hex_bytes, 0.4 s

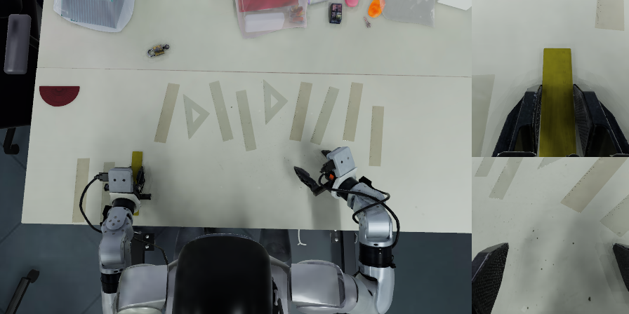R 198 812 102, -53 61 59, 84 27 48, 84. L -233 848 82, 2 62 79, 100 0 -3, 25. Camera 857, 2 99 14, 100 -2 0

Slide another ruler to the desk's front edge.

80080080080080080000078F8047898268047E2BF2
